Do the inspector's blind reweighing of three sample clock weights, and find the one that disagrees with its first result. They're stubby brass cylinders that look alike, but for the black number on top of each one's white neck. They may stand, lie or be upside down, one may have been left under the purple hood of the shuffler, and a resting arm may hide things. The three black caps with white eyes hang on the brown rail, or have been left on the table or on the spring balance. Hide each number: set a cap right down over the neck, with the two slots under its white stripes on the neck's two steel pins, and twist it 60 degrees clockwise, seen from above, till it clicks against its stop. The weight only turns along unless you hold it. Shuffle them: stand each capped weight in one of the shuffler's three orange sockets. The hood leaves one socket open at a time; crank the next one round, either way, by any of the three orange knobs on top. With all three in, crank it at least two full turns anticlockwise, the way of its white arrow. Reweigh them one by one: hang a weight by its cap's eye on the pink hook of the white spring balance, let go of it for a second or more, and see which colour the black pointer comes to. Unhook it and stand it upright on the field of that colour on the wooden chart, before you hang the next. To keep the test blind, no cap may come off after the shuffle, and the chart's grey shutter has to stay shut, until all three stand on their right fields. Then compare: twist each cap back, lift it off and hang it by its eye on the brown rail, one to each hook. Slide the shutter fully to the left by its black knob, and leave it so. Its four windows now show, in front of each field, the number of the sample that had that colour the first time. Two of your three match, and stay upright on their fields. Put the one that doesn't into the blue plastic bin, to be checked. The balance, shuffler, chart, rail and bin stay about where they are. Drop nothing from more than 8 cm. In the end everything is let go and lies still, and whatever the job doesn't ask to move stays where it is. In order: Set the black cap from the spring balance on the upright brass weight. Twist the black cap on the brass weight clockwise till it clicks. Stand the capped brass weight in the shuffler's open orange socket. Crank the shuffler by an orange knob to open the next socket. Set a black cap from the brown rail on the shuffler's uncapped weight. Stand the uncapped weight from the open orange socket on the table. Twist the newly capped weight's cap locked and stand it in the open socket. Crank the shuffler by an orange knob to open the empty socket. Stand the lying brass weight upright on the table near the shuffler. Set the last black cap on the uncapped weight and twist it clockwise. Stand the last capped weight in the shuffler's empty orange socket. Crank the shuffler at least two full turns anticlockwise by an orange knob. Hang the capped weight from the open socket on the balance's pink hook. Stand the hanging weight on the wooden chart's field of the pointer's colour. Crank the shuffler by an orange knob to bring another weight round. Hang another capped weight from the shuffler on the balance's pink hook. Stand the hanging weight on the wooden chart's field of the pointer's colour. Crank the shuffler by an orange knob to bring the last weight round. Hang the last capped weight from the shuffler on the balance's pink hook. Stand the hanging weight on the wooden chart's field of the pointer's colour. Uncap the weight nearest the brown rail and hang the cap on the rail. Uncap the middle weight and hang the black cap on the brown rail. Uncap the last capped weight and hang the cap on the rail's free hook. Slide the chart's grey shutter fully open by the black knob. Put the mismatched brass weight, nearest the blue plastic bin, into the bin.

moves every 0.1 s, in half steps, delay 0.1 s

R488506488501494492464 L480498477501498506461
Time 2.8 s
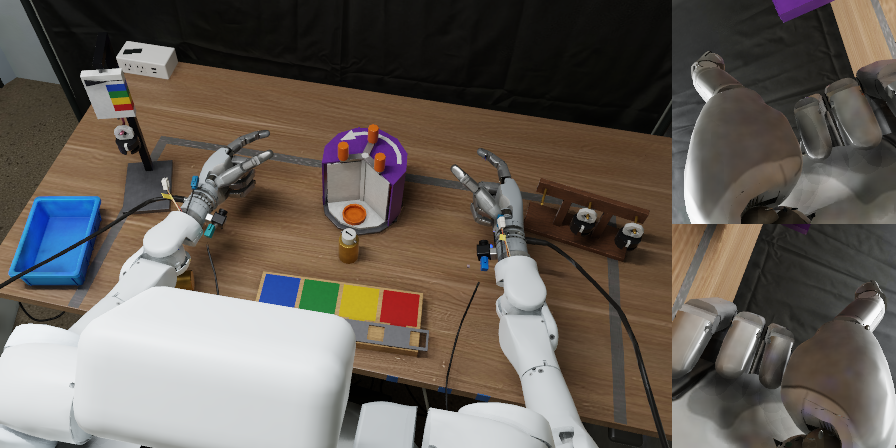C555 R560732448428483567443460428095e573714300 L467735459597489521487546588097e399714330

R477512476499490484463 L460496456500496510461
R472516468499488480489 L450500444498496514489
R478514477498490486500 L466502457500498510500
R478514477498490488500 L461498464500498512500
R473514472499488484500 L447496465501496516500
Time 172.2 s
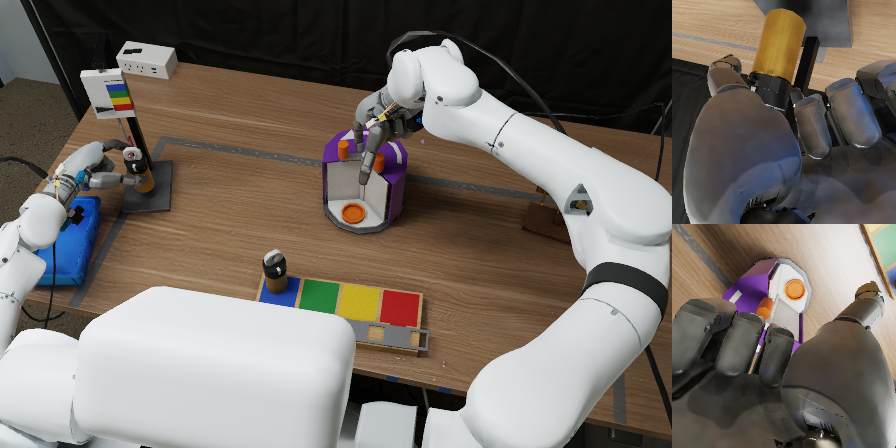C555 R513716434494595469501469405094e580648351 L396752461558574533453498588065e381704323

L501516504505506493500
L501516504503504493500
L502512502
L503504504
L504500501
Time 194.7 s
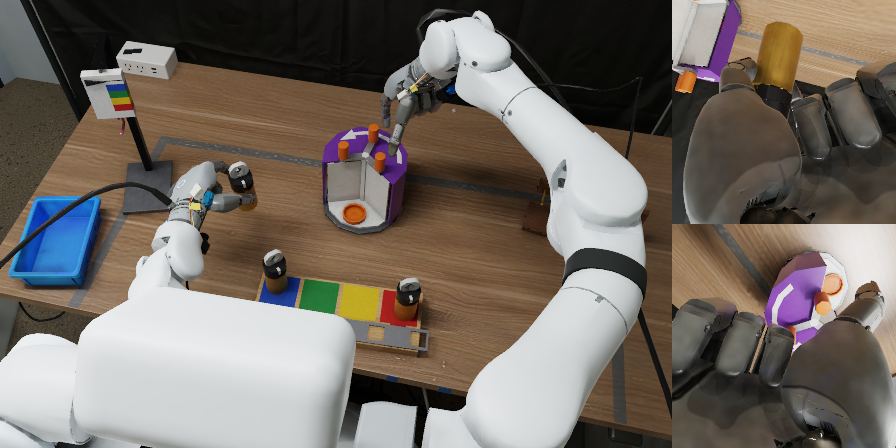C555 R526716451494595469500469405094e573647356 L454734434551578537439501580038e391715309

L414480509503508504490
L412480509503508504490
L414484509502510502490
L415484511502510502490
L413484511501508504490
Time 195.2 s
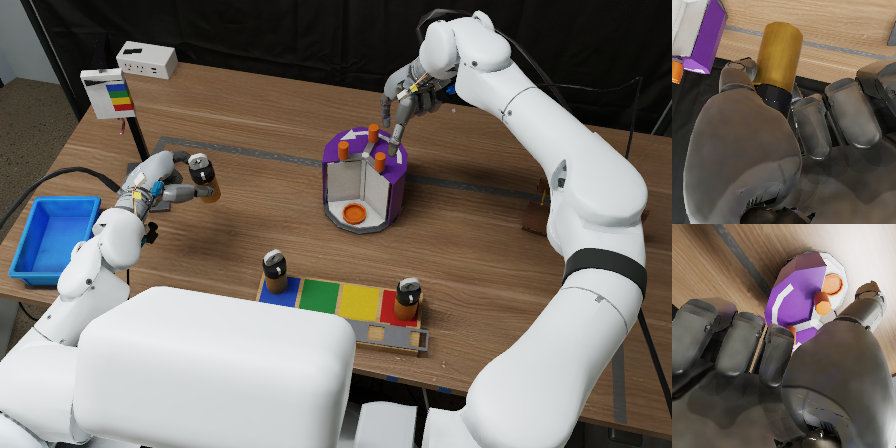C555 R526716451494595469500469405094e573647356 L436731436555577532448501586038e379707301

L413484511501508504490
L417484510503510504490
L415490513502510502490
L416496517500510502490
L416498519500508502490
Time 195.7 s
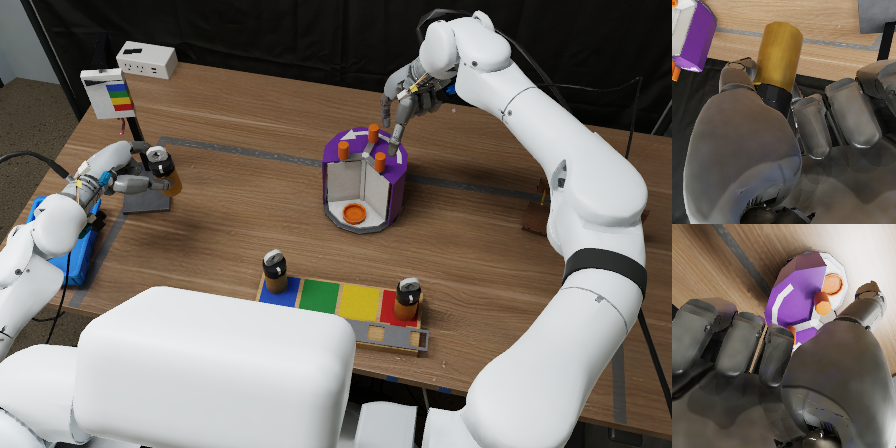C555 R526716451494595469500469405094e573647356 L418728438557577527458500591038e372700299

L423506526502508502490
L432514532502508502490
L442518530500508502490
L459512523
L476508526
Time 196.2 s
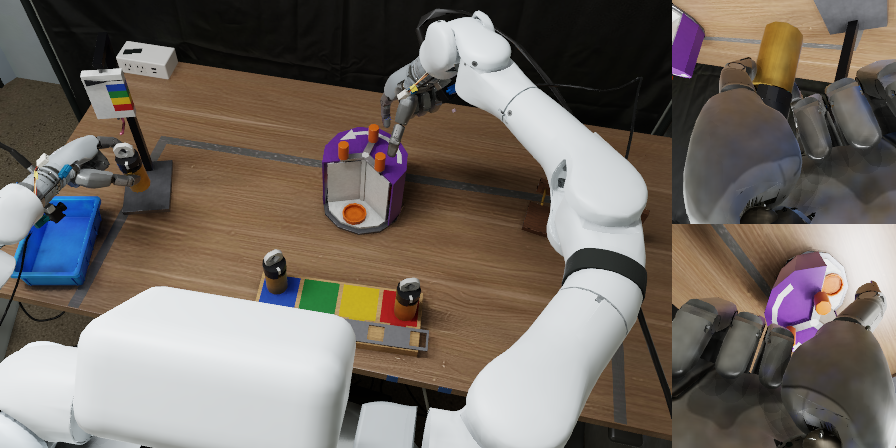C555 R526716451494595469500469405094e573647356 L401732443558578522465500594038e370697306

L487506529500502500490
L493502528
L492500524
L495500519
L495500515502502500490
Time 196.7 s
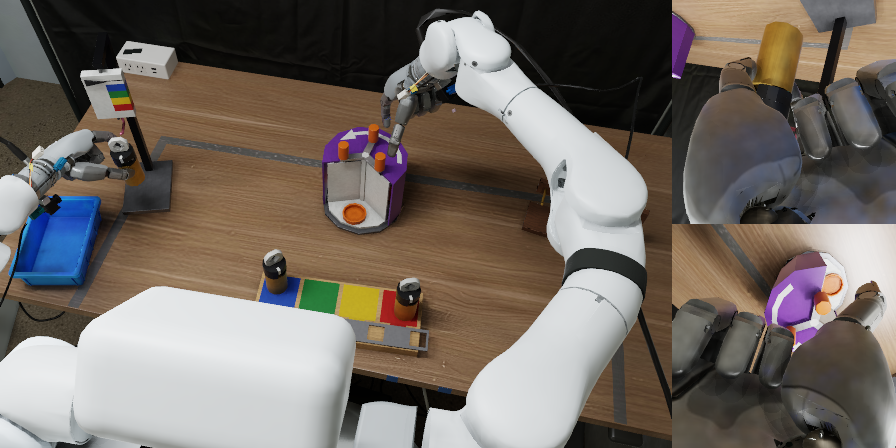C555 R526716451494595469500469405094e573647356 L398734449559578522465500594038e370696313

L496498515
L495500515
L496500515
L498498511
L499496504
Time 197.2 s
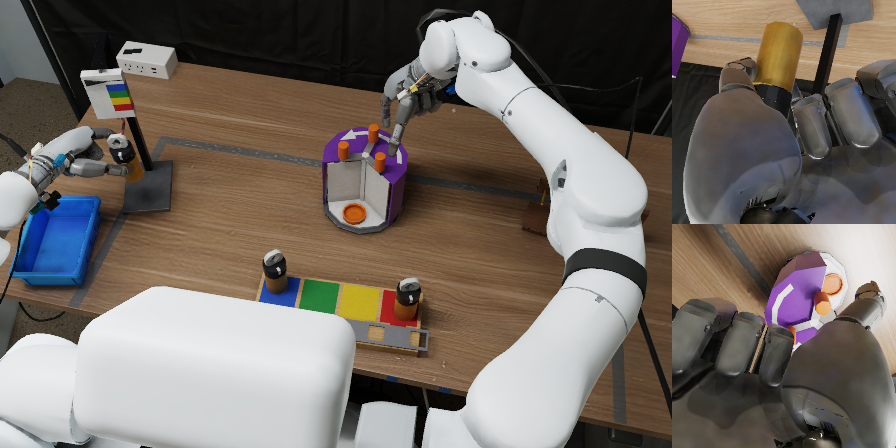C555 R526716451494595469500469405094e573647356 L397735452559578522466500594038e371696317

L500494502
L500496502
L500496502
L500496502
L502496500
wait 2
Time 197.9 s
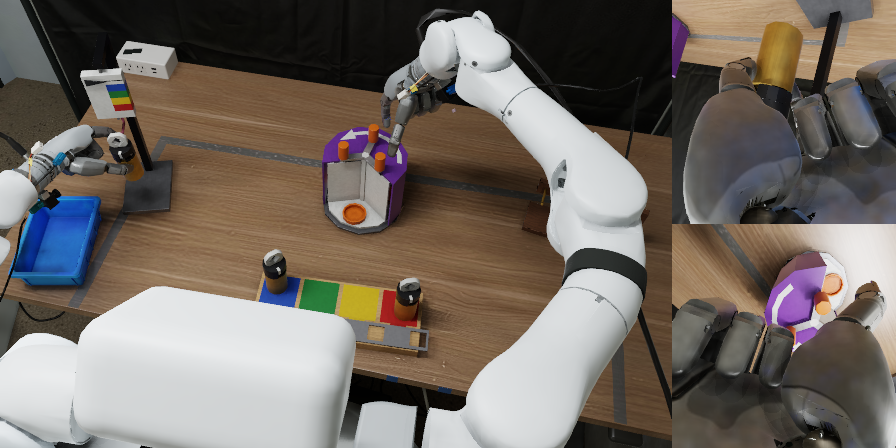C555 R526716451494595469500469405094e573647356 L397735453559578522466499594038e371696318

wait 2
L502496500499506506490
L504494499498508513490
L500494514499506508490
L501498526
L497506531
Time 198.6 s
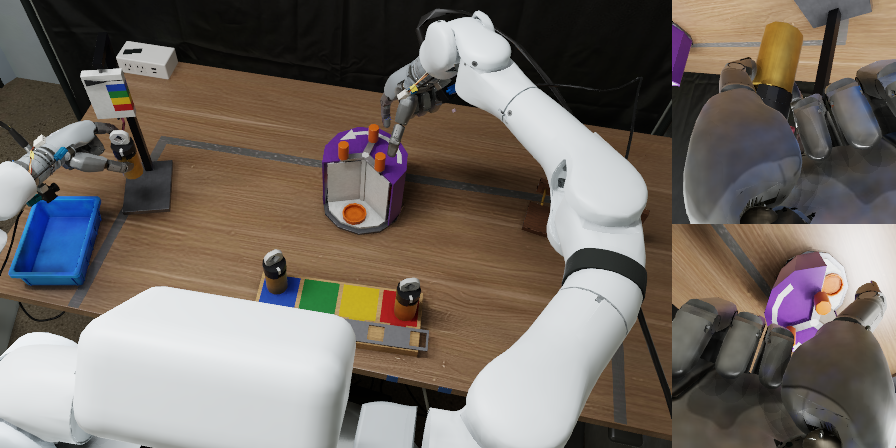C555 R526716451494595469500469405094e573647356 L397734454555581519470498595038e370694320

L499510529
L499510527
L501508528
L501520518
L503530508
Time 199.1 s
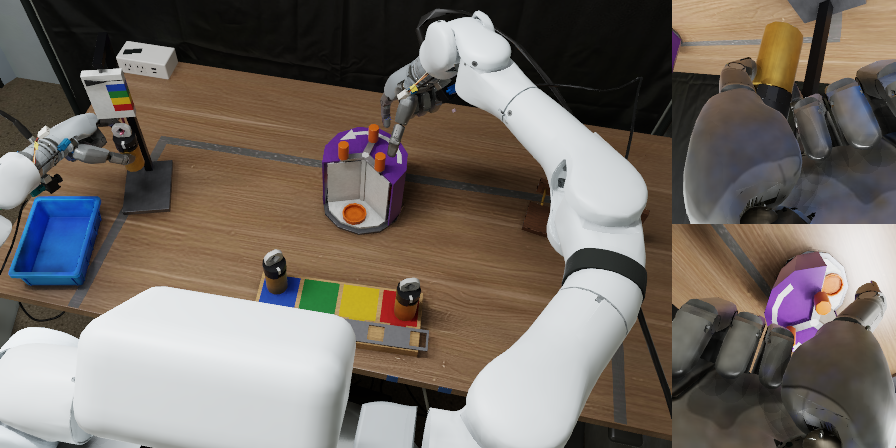C555 R526716451494595469500469405094e573647356 L396736460555581519470498595038e373694328

L502536500
L502520500
L502518500
L502520500
L502524500
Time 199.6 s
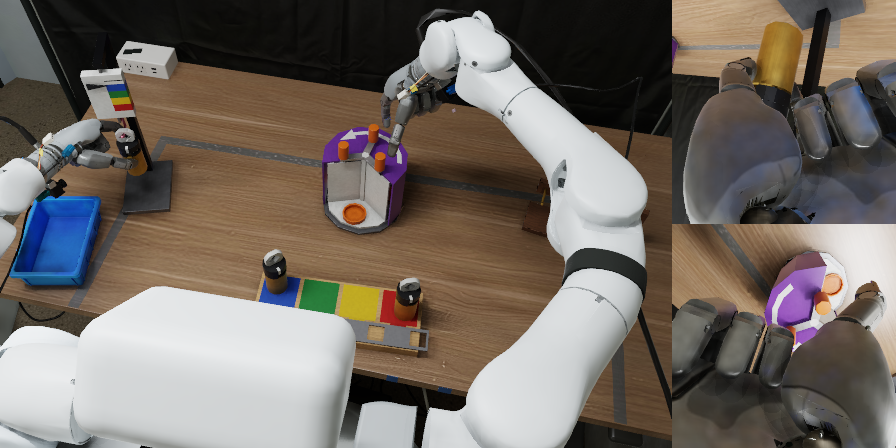C555 R526716451494595469500469405094e573647356 L396741461555581519470497595038e375695330

L502524498
L502522498
L502522498
L502518500
L502512500
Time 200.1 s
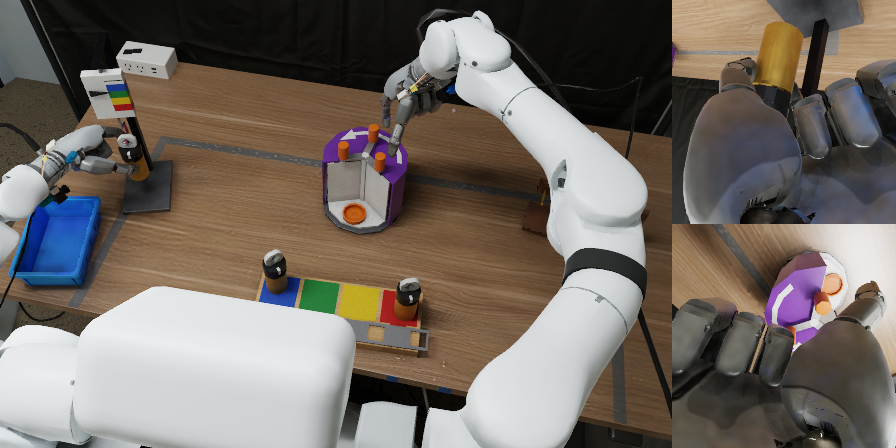C555 R526716451494595469500469405094e573647356 L396745461555581519470498595038e376696331

L502508500
L502506498
L502506498
L502506498
L502506498
L502506498
L502504498
L500504498
hold
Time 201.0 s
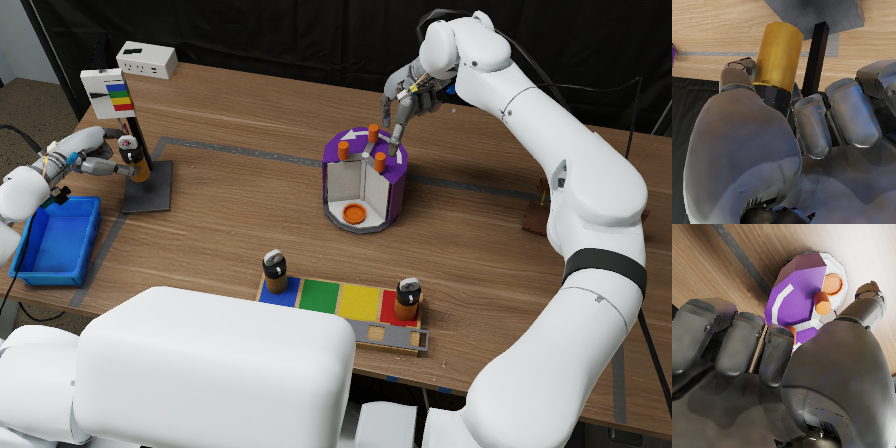C555 R526716451494595469500469405094e573647356 L396746461555581519470498595038e376696331

hold
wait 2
L500500500500500500533
L500500500500500500533
L500500500500500500524
hold
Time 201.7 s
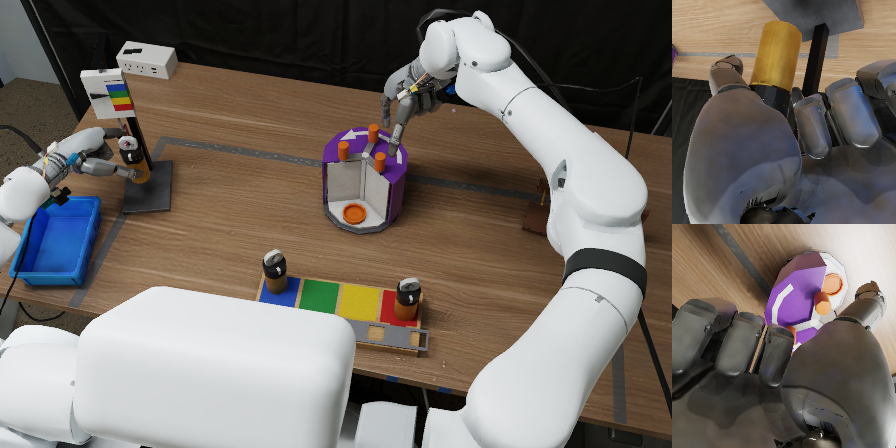C555 R526716451494595469500469405094e573647356 L396746461555581519470498595063e376696331

hold
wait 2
L496494499
L491486497
L494488499
L496492501
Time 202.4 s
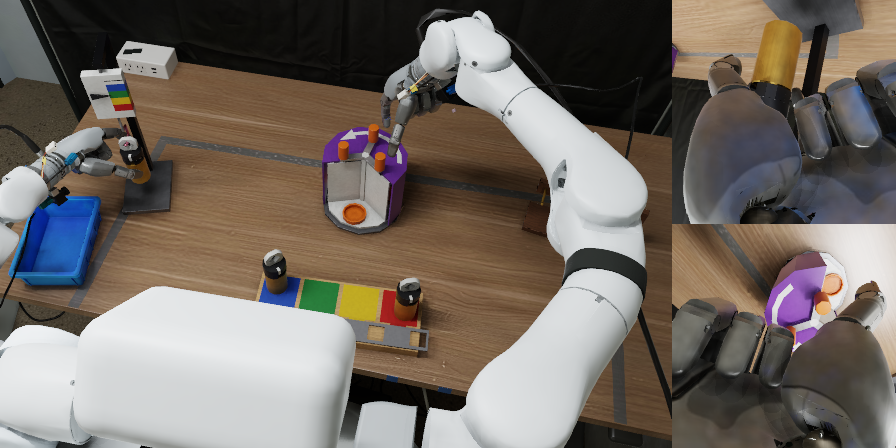C555 R526716451494595469500469405094e573647356 L395746461556581519470498596065e376696331

hold
hold
L498496500
L498496500
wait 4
L500506502498500500500
L502512502
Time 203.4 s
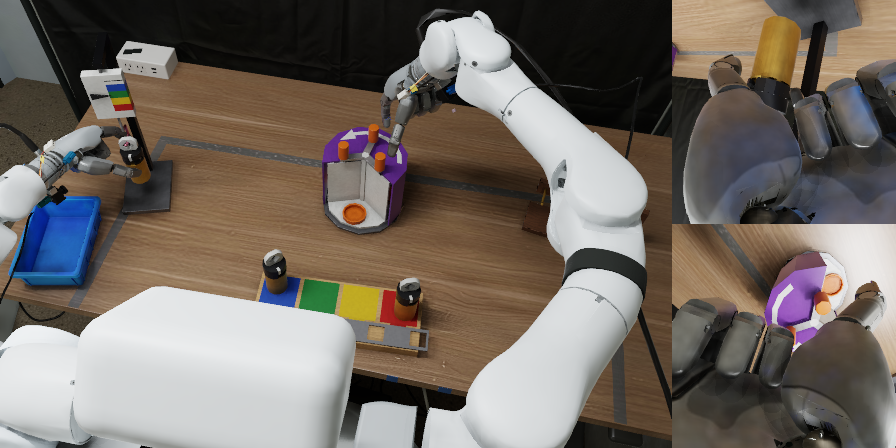C555 R526716451494595469500469405094e573647356 L395745460555581519470498596065e376696331

L502516502498500502500
L504514501
L504506501
hold
hold
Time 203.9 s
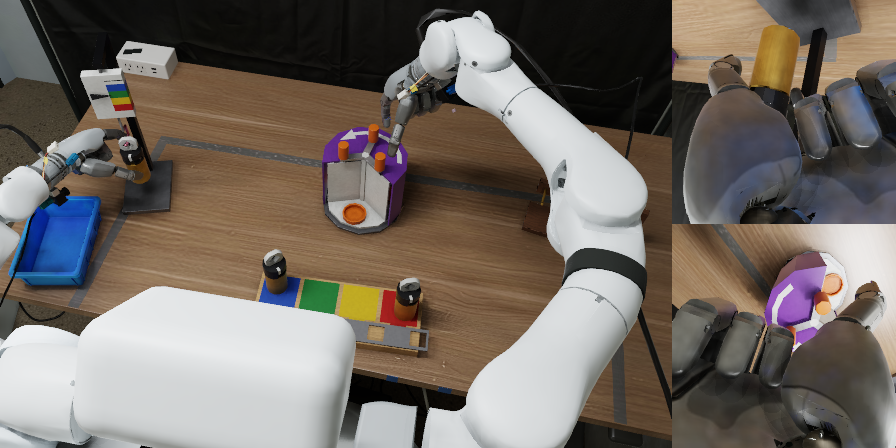C555 R526716451494595469500469405094e573647356 L395747461555582518471499596065e376696331

hold
L500502502498500500460
L500502502498500500460
L500500500500500500461
L500500500500500500465
L500500500500500500465
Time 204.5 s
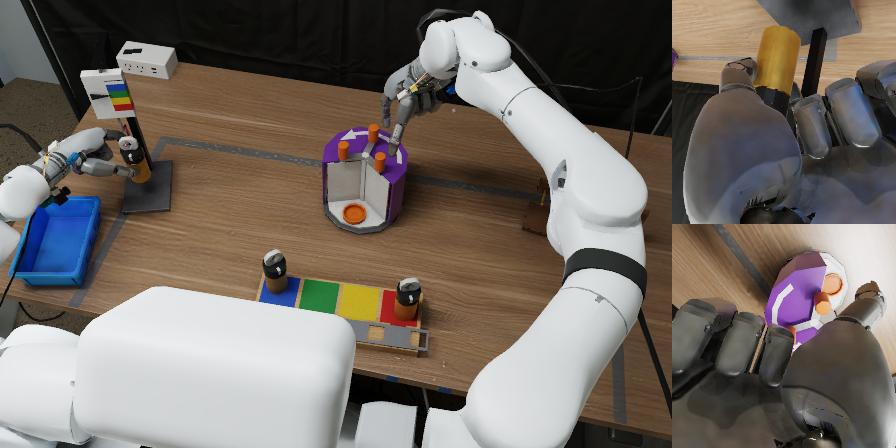C555 R526716451494595469500469405094e573647356 L396747461555582517471499596038e376696331

L500500500500500500465
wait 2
L500462498
L501424496
L501434492
L502466487
L504486477
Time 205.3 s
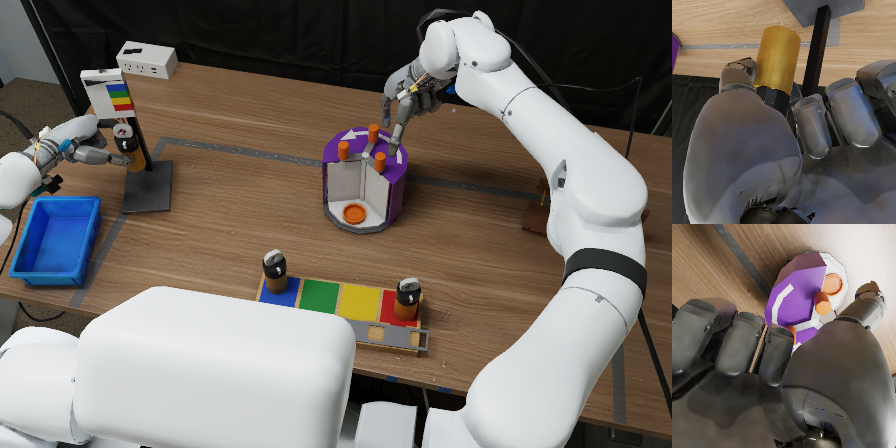C555 R526716451494595469500469405094e573647356 L396738460554582517470499595038e373694327

L506480475
L505476469
L505484461
L516464438
L529440420500496500490
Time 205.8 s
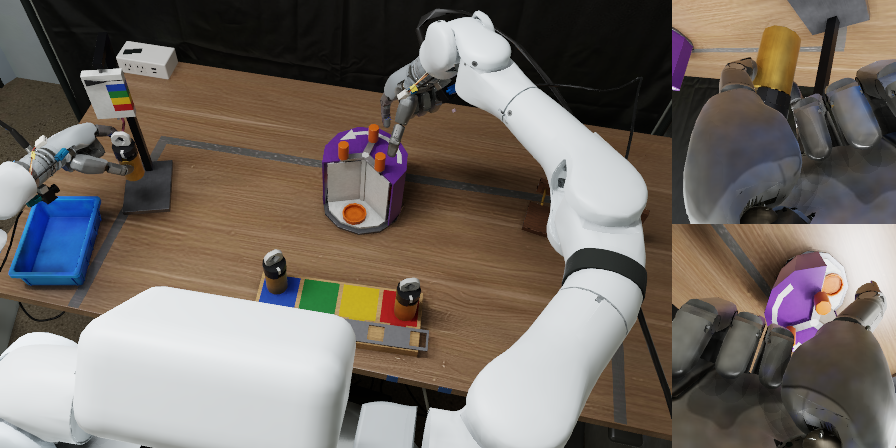C555 R526716451494595469500469405094e573647356 L397735451555582517470500595038e369694318

L535438423
L537452433502498500490
L536460439502496500490
L525472459
L532478462502498500490
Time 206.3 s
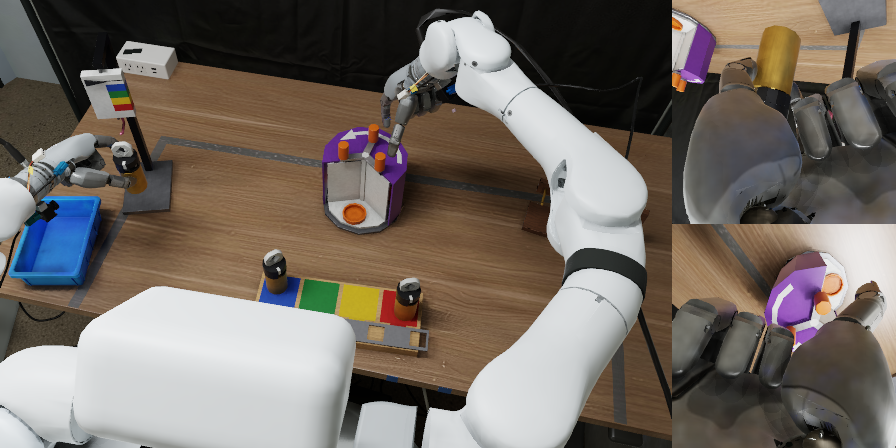C555 R526716451494595469500469405094e573647356 L405724435554582519467500594038e366692299

L541480456502494500490
L556478446502496500490
L538482463e500494467
L541490468500498500490
L550496463500494500490
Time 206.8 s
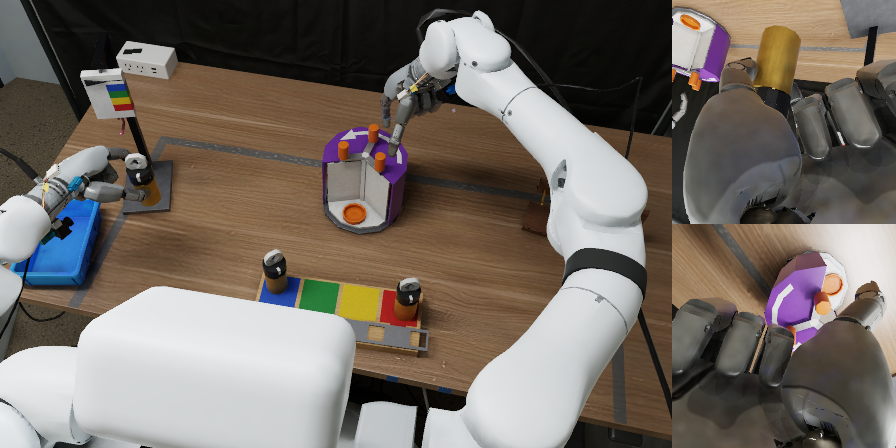C555 R526716451494595469500469405094e573647356 L413721425553582521462500593038e367693289

L569498453502494500490
L549500467
L551502469500498498490
L557504466500494500490
L574508457500496498490
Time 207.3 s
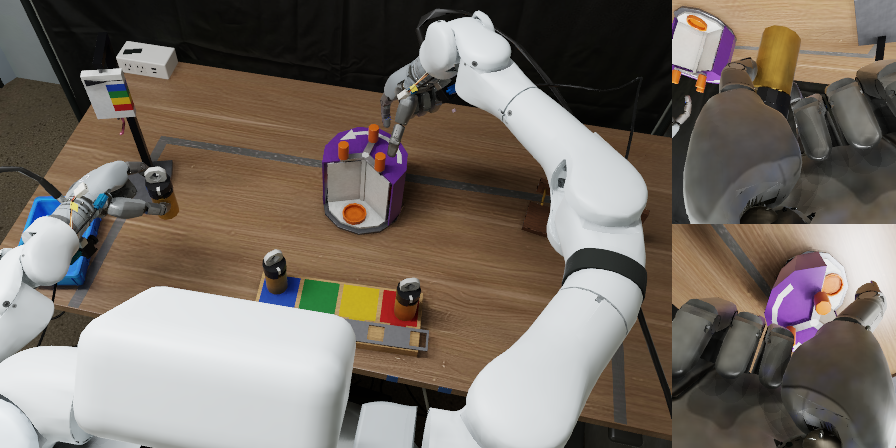C555 R526716451494595469500469405094e573647356 L424721417551582525456499590038e369694283

L556504470
L552506471500498498490
L557506466502494500490
L578508456500496498490
L557504468
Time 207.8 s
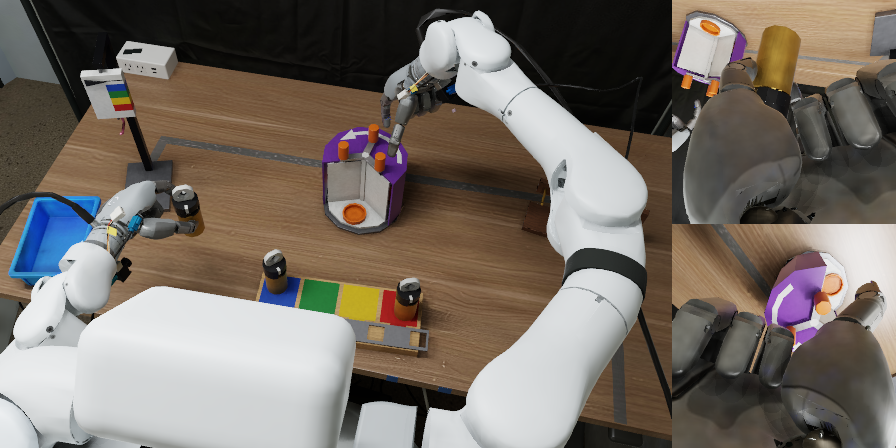C555 R526716451494595469500469405094e573647356 L437724409549582528451499587038e371696282

L556500470502500498490
L560502469502496500490
L578508458500496498490
L560502469
L560502469499500496490
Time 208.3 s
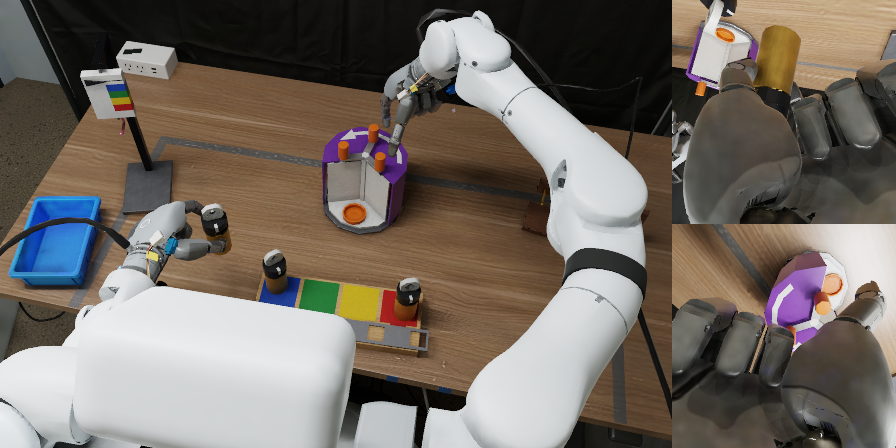C555 R526716451494595469500469405094e573647356 L449726401548583530447499585038e374700286

L559502467502496500490
L578506458500498498490
L561504467e541540513
L562506471499500496490e558546496
L565518466500494498490
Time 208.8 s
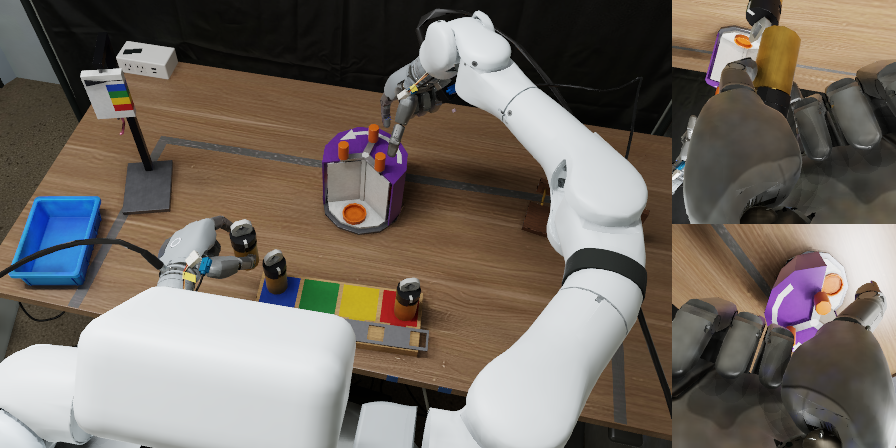C555 R526716451494595469500469405094e573647356 L461727395546582534443498582038e382708293

L584530455495498497490
L561522467495500497490
L553528481497500496490e566522458
L557530490500496498490e579520450
L562542483498494500490
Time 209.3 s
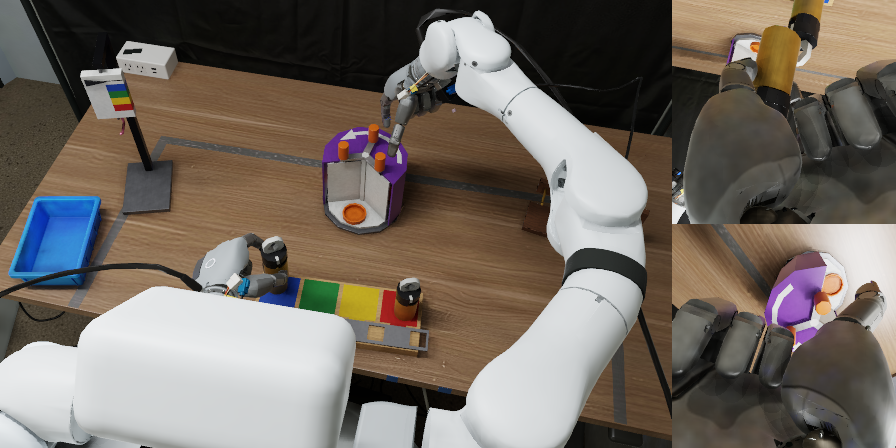C555 R526716451494595469500469405094e573647356 L475732389545582536440498580038e400718286

L542530487
L537534502500498500490
Re500500500 L520520509e519506507
L526532510500498500490
L532534519502496500490
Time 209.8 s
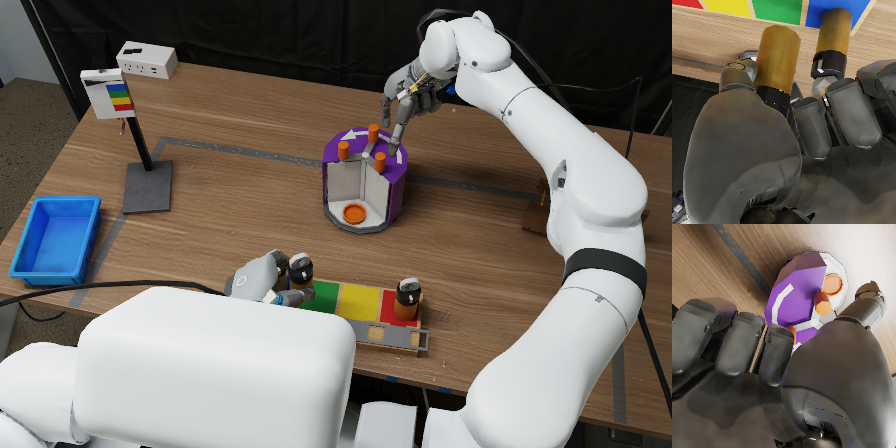C555 R526716451494595469500469405094e573647356 L484741388544582536437499578038e412720282

L529532513
Re500500500 L510510510e512504508
L506514511
L510524512
L512528510500498500490
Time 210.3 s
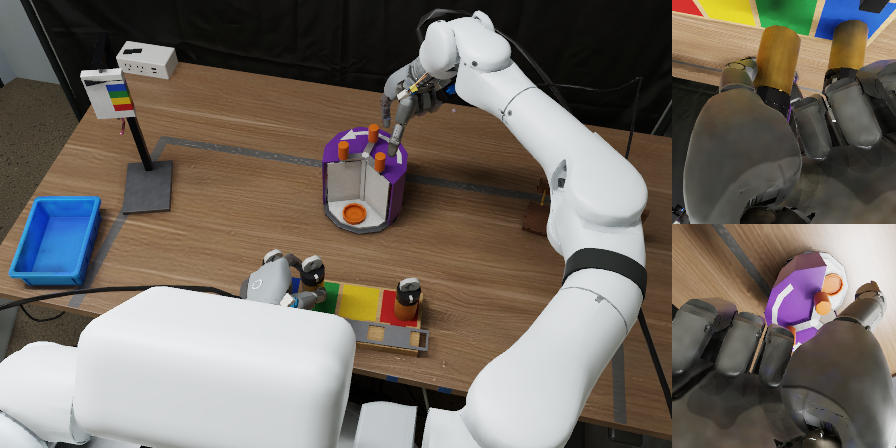C555 R526716451494595469500469405094e573647356 L490748390544582537436500577038e417721282

L507522507
L507516507
Re500500500 L503508504e501502506
L503506504
Re500500500 L501500506e501502506
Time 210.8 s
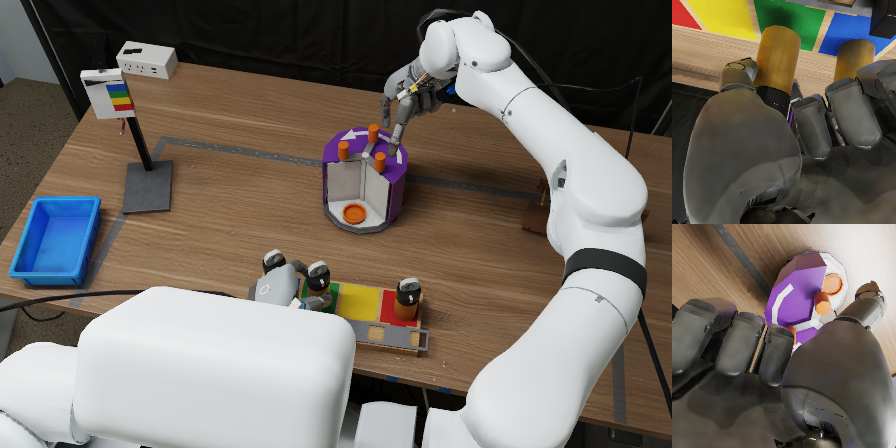C555 R526716451494595469500469405094e573647356 L491753391544582536436500577038e419721281

L505504505
Re500500500 L503500506e505502503
L503502506
Re500500500 L503500506e505502503
L505502505502498500490e511500496
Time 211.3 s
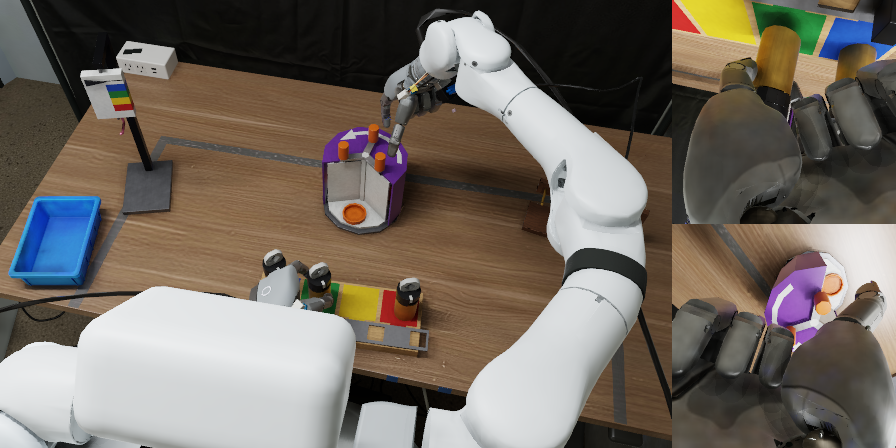C555 R526716451494595469500469405094e573647356 L492755392543583536436500577038e420722281

L505504507
L503504504
hold
L500496502
L502496502
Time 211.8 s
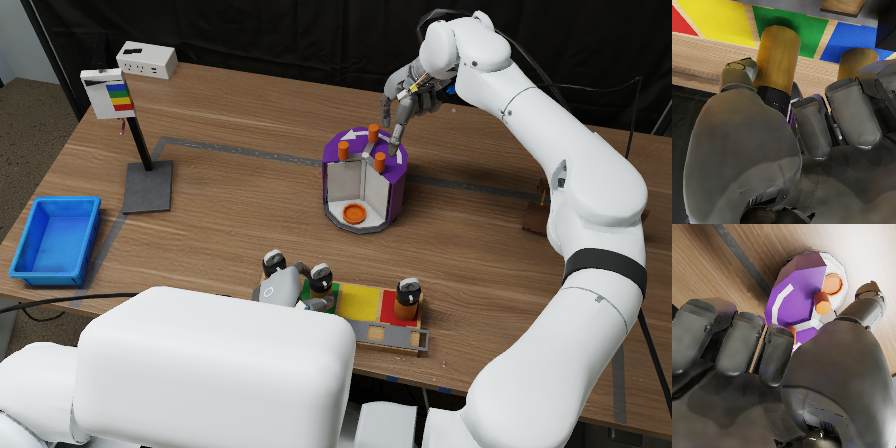C555 R526716451494595469500469405094e573647356 L493756392543582537435500576038e421722281

L502496502
L500496502
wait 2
Re500500500 Le495502509
L502504502
Re500500500 L502504502e498500502
L504510501502500498490
L502510502
L498516498
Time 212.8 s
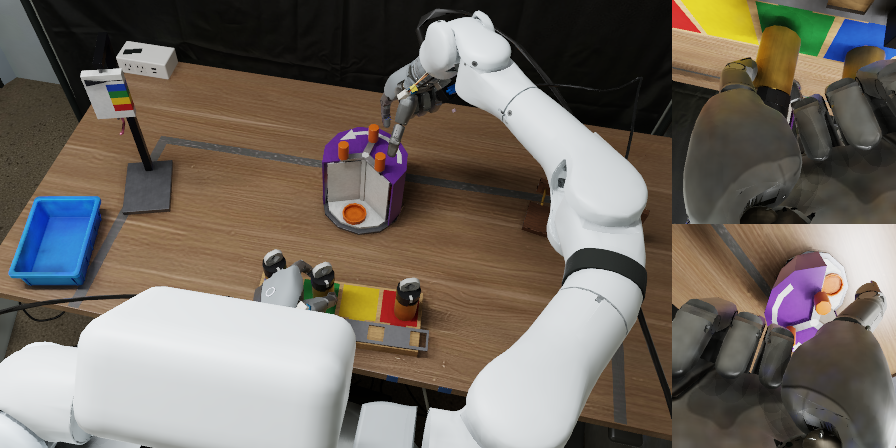C555 R526716451494595469500469405094e573647356 L493756393544581538435499576038e421722281

L498518498
L500512498
L500506498
hold
hold
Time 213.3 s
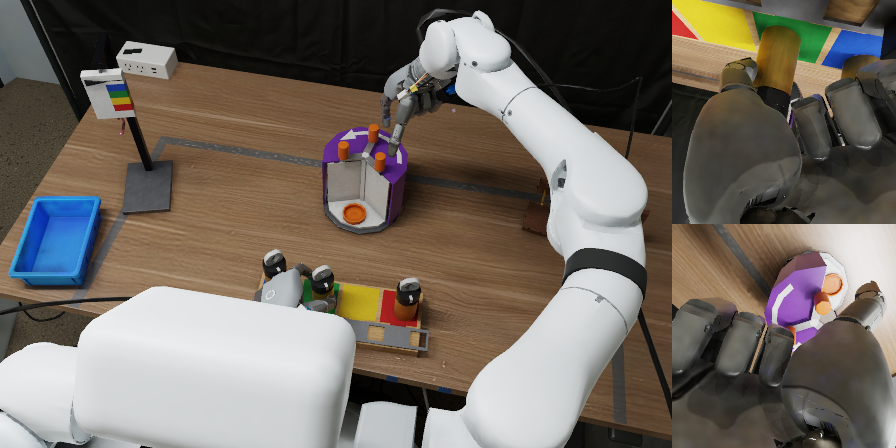C555 R526716451494595469500469405094e574647355 L493758393544581538435499576038e421721280

hold
R505508471507514507460 L500502498498500498517
R508514442514526512460 L500502500498500498517
R503518447507514507485 L500502500500500500514
R488516453505506505500 L486478488
R492504477505506503500e521510480 L488478488e480500503
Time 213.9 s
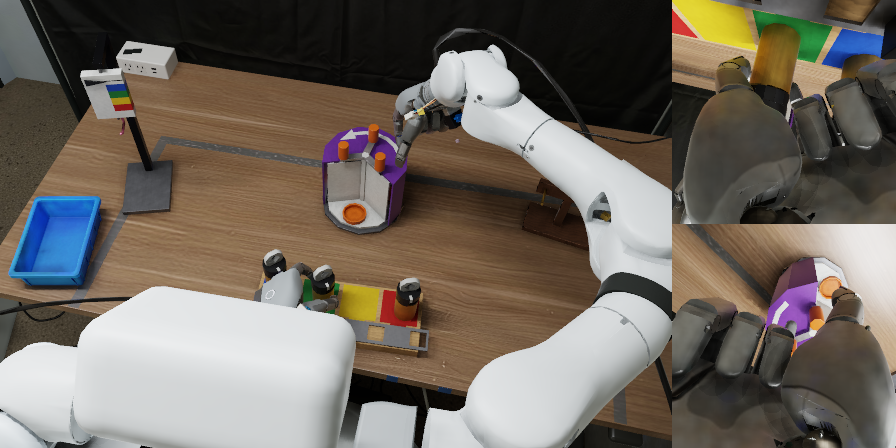C555 R529718443486596477489476404053e586650347 L493758393544581538435499576049e421721280

R502508467505510505500 L483464483
R498506478505508505500e519510480 L489474486e482498503
R501510469505510505500 L485460484
R498508474505508503500 L487472482
R500512464505510505500 L497452494
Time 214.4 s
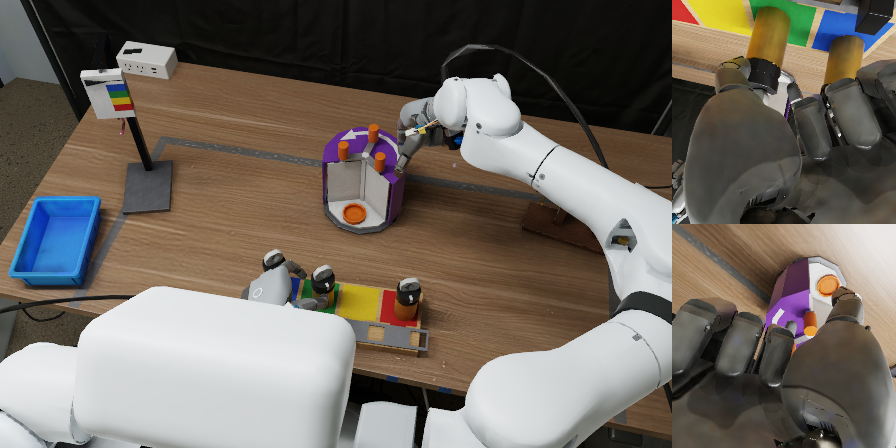C555 R529719437481597484482480404053e592652340 L488750389544581539435499576049e416721281

R501512457510516508500 L504440501
R503516449510518508500 L510422510
R497514460505510505500 L513446506e527504505
R498514454507514507500 L539472489502512498500e513500496
R502514443512522510500 L557476480504524501500
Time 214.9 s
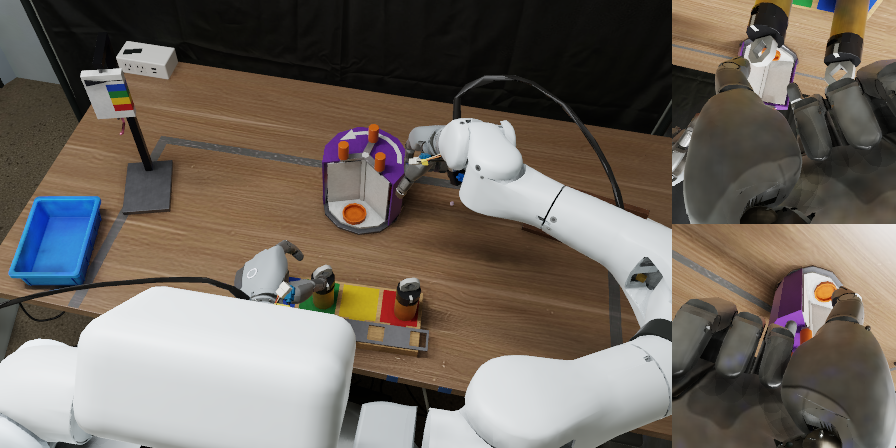C555 R531722428474596495470486406053e598657331 L489736390544581539436498576049e418722286

R501516447508516509500 L546484482503520504500
R498518443510516508500 L546484484505520503500e494500503
R503516437514524510500 L562484481507526503500e494498491
R499518447507516507500 L540494485505518503500
R497516448508516509500 L538508485505518503500
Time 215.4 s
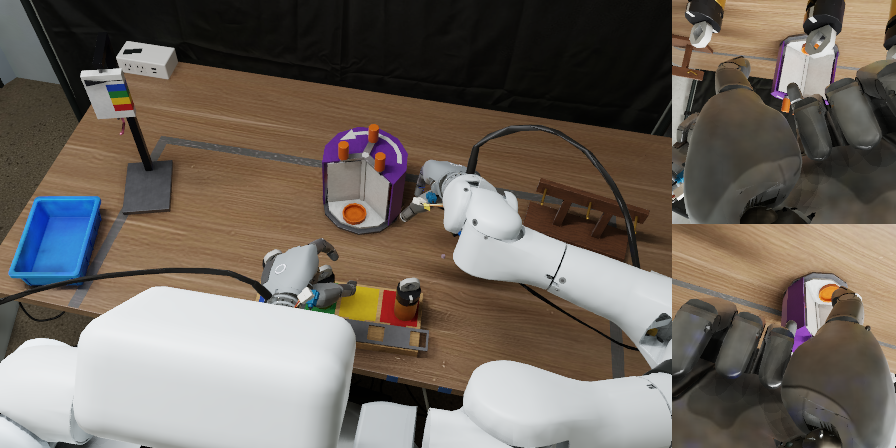C555 R533725415467594510453493412053e602665319 L503731386550580534452493587049e417722287

R506512442516524511500 L555516480507526505500
R501518449508516509500 L538512485505518505500e496496487
R499518449508516509500 L537516490507516503500e497496484
R509510446514524510500 L550532483505522503500
R508512450509520507500 L536530486503518506500
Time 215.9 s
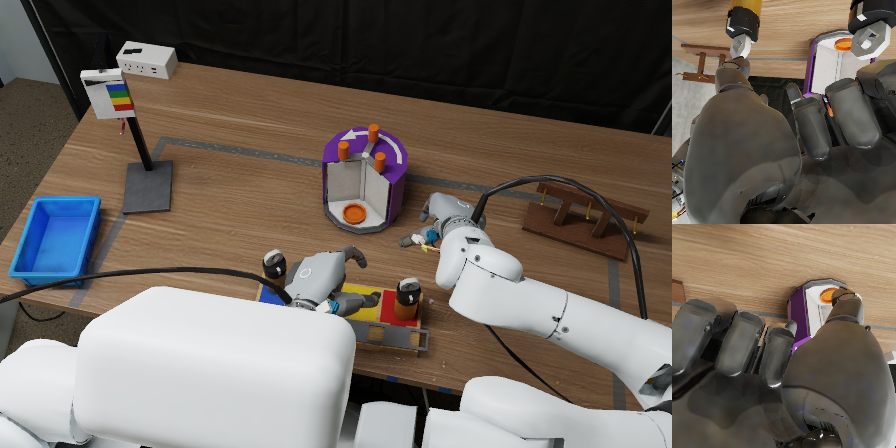C555 R533729404462589525440496420053e603674309 L514733382554579529468488594049e414722286

R511510445514524508500 L512512498503506504500
R511514437516526509500
R504518451507516507500
R500516453505516507500
R504510455512520508500
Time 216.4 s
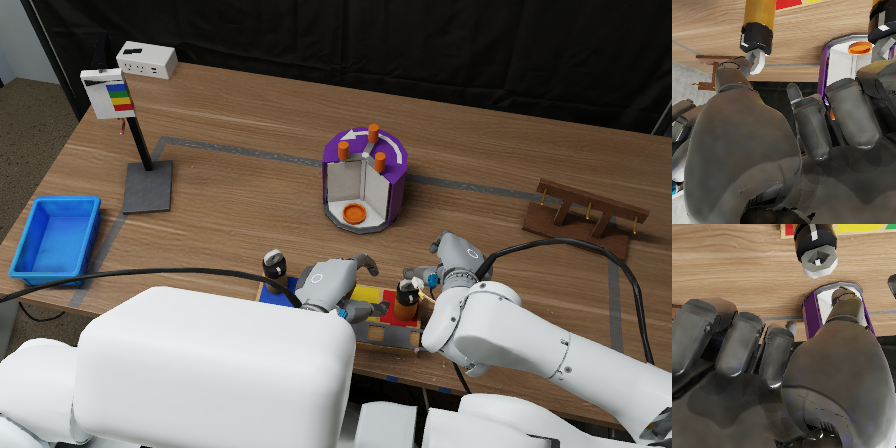C555 R536731392463583541426501432053e602681298 L517736381553580527473486595049e413722287

R504522442506520509500
R499520460499512506500
R499512472501512504500
R502504477504512501500
R497512470501512504500
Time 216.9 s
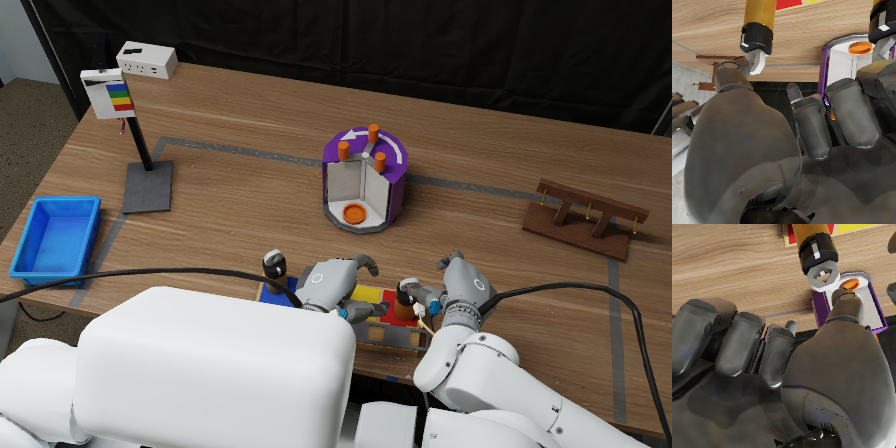C555 R537733384464577552419501441053e596693280 L517736381553580527473486595049e413722287

R498510474501510504500
R498508478500508502500
R499506482500508502500
R497506482500508502500
R497508480500508502500
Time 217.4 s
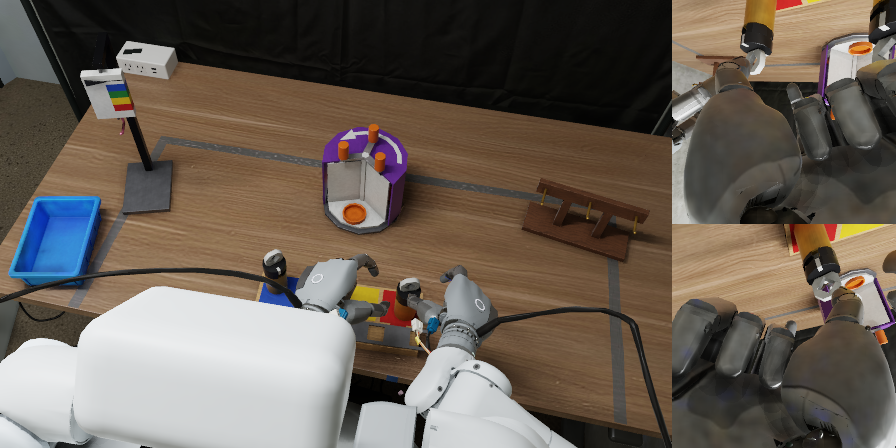C555 R538734379466575557415501447053e591698272 L517736381553580527473486595049e413722287

R495508485
R494508491
R497502496
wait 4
L511526506
L522552512
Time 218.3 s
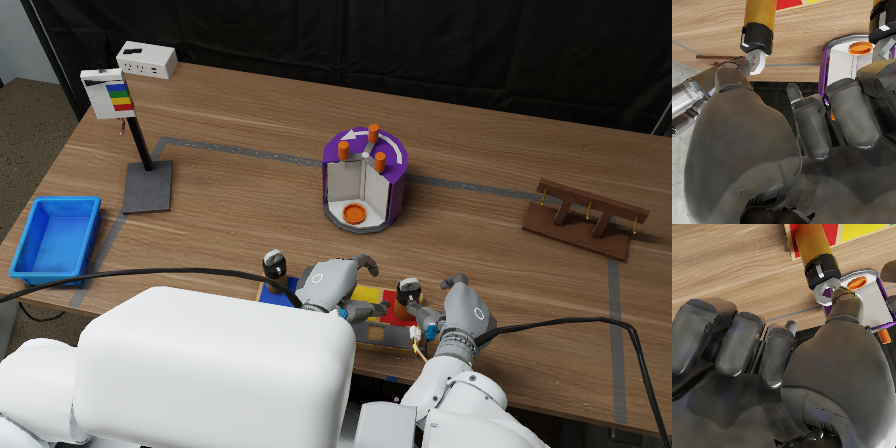C555 R538735377466574558414500449053e589700268 L518737381554580527473486595049e414722288

L525566518
L515544516
R489524516 L517542515
R480544528 L523546518
R477550528 L523552516
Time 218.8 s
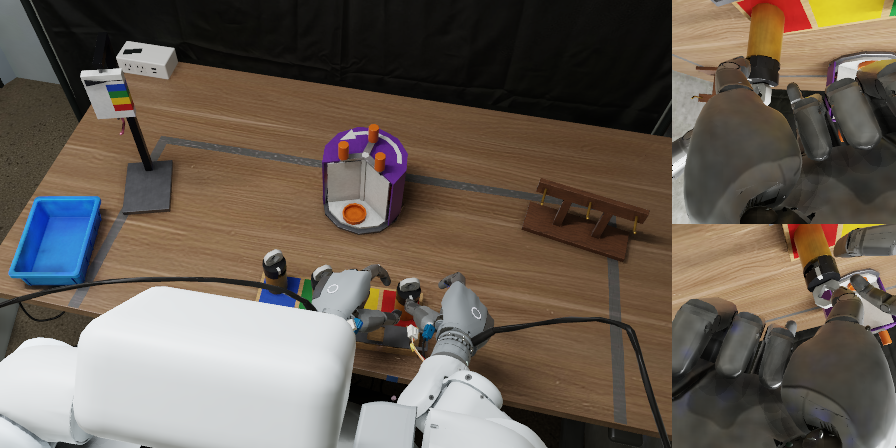C555 R537738379467574558413501450053e588702269 L524750383554580527474486595049e418723289

R480540524e477524510 L519542515
R489524516e481516495 L510524510
R490522510 L508516511
R492522512 L510516510
R492520514 L512518510
